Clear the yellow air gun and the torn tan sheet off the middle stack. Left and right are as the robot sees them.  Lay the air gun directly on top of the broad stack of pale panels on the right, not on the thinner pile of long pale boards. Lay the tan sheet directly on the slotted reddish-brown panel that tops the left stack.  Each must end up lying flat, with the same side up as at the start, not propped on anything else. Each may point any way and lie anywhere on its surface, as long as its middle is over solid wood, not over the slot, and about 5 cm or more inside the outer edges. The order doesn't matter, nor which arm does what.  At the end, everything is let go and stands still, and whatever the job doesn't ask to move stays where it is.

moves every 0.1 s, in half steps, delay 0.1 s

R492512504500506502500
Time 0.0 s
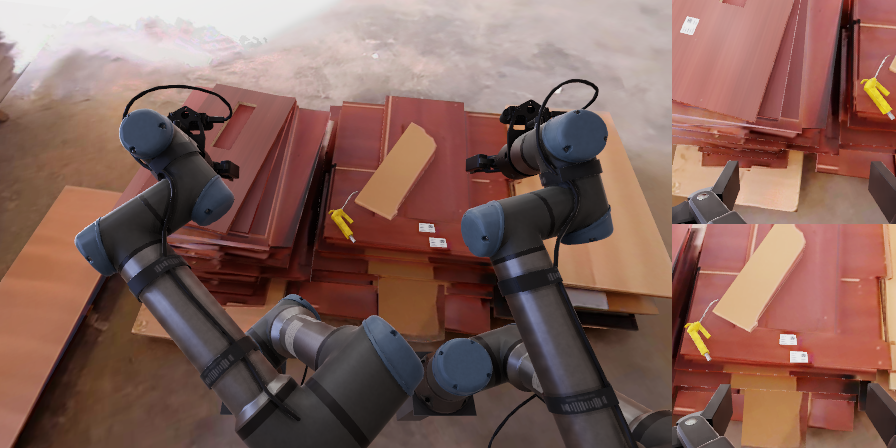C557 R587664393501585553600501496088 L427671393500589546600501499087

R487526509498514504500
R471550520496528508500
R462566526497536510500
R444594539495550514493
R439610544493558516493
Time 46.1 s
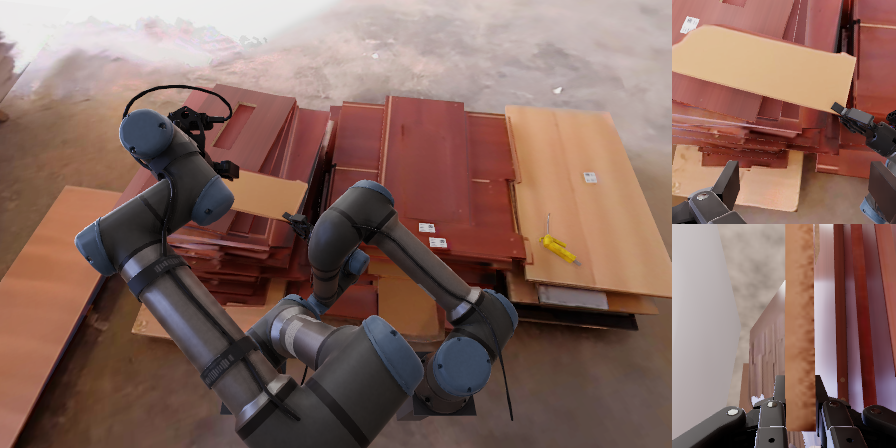C557 R450770433418498557499600501019 L427671393500589546600501499087

R426518497500488498490
R436526498498488496490
R462544498498494494490
R478558497496496492490
R494560498495498490490
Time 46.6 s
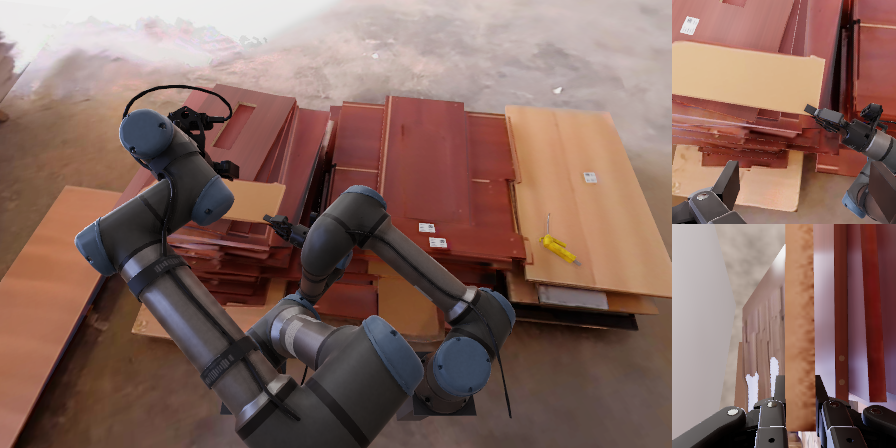C557 R435775432413501550501600499019 L427671393500589546600501499087

R498552500495500490490
R500546500496500492490
R500542500496500492490
R500528498496500494490
R502518500
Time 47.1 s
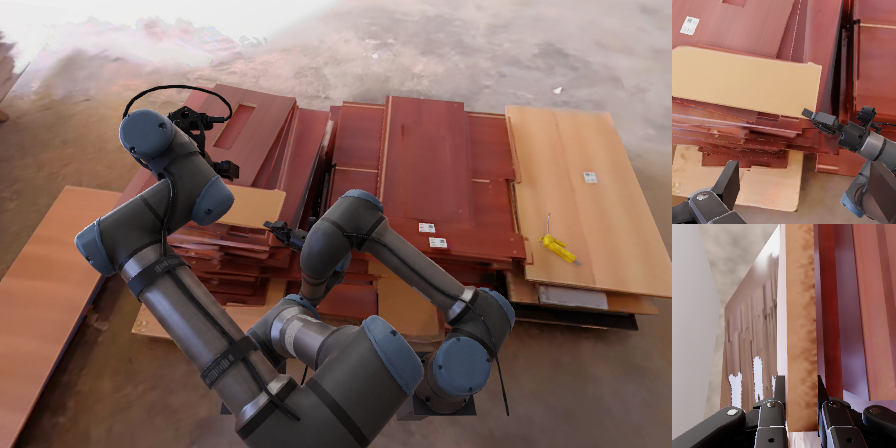C557 R434784432413507549506600497019 L427671393500589546600501499087

R502512500
R502510500
R502508500
R502508500
R502508500
R502506500
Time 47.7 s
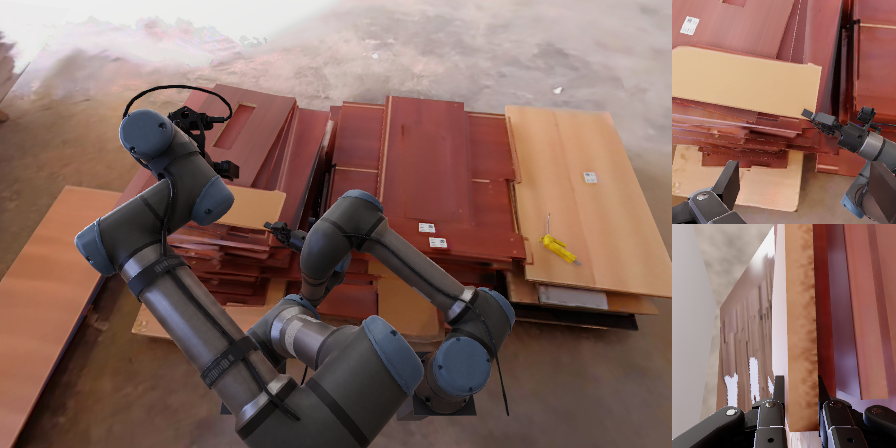C557 R434785432413509549507600496020 L427671393500589546600501499087

hold
hold
hold
R500500500500500500518
R500500500500500500518
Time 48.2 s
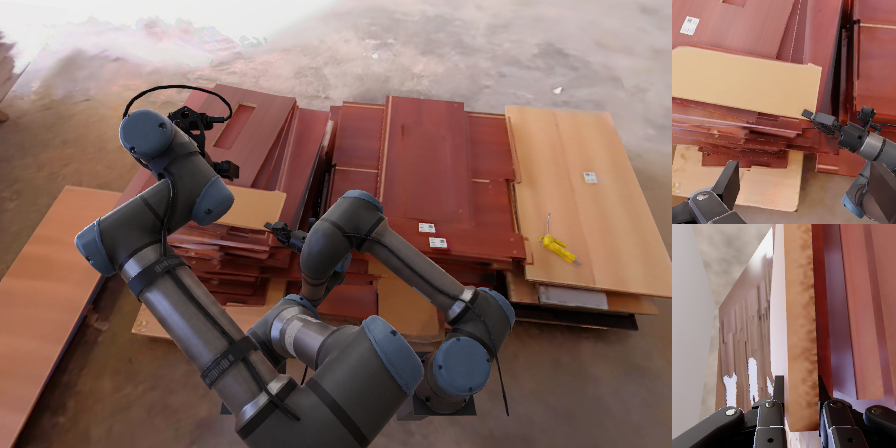C557 R435786432413509549508600495020 L427671393500589546600501499087

R500500500500500500518
R498496500500500500510
R519494489
R539492478
R560486466
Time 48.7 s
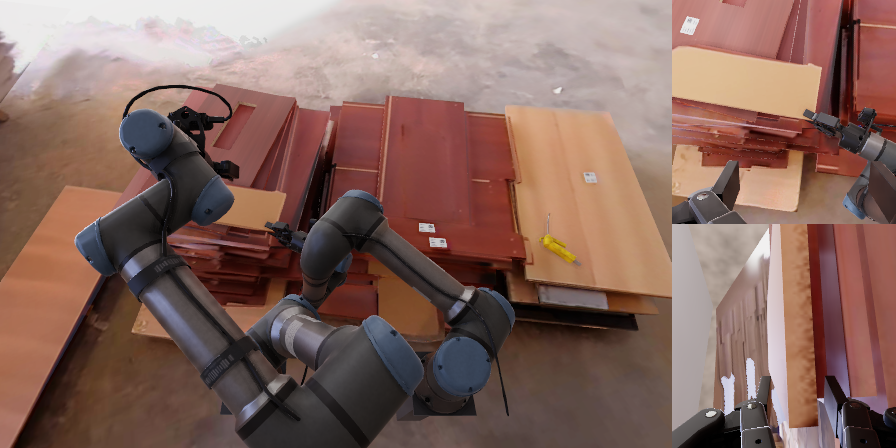C557 R437786431414510549509599495038 L427671393500589546600501499087

R564484462
R556472467502498502509
R543460475502498502509
R527438484502500502525
R521428489500500500517
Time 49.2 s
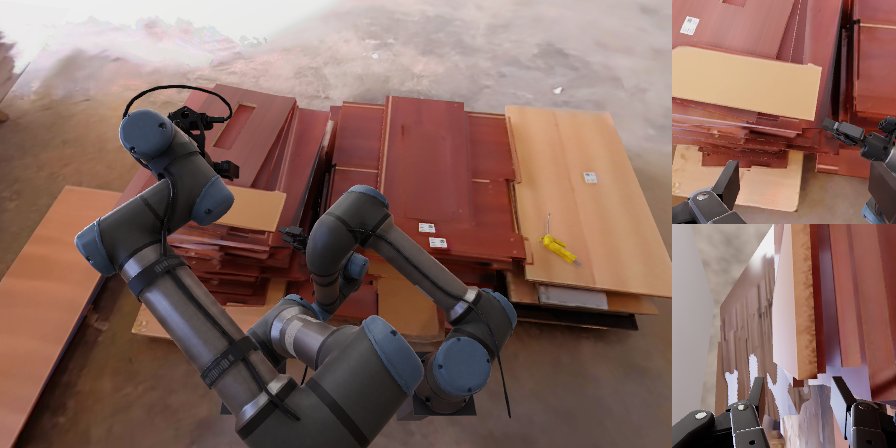C557 R449782424413510549508600495048 L427671393500589546600501499087

R517420491502500500532
R517424491500500500518
R513436491502500502524
R510448493500500502510
R504470498502500502508
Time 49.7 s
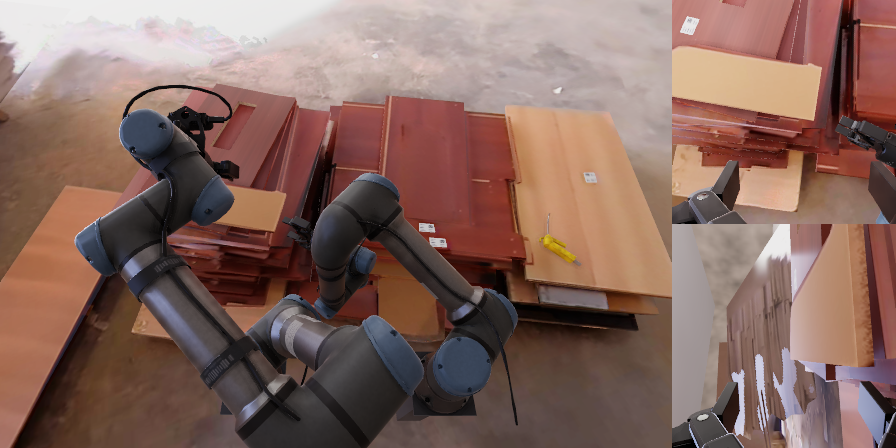C557 R454767421413510549508600495084 L427671393500589546600501499087

R502484498
R500496500
hold
hold
hold
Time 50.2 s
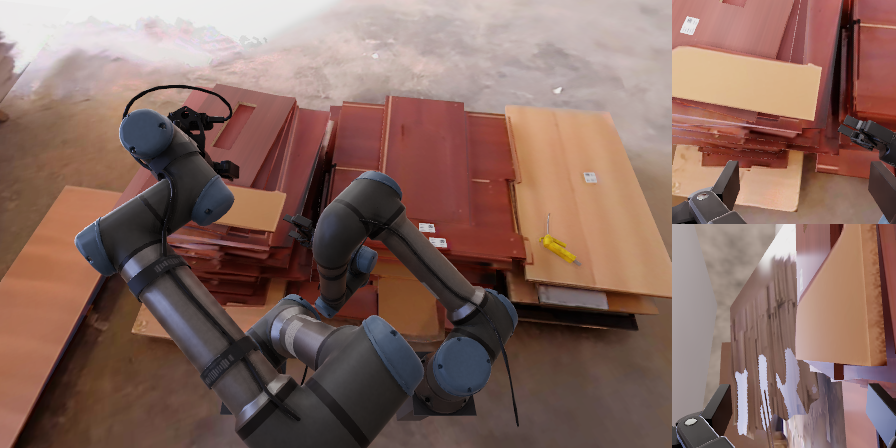C557 R454764421414509549508600496088 L427671393500589546600501499087

hold
hold
hold
hold
hold
